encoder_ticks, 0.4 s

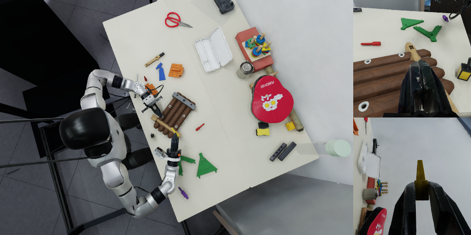R joints -11 -58 18 -7 -52 -39 -33, 267 -83 184, 45 87 21, -22 -12 97, 14. L joints -14 60 -39 -9 -44 -14 -38, 237 46 79, 27 -95 -17, -96 -27 0, 0. Camera 240 -160 1040, 7 17 -98, 93 -37 0
1921,1388,2256,1968,1457,1600,1671,14,1885,2731,1605,1944,1549,1890,1618,0

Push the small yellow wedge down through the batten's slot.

1897,1303,2226,1875,1402,1647,1796,0,1885,2731,1605,1944,1549,1890,1618,0
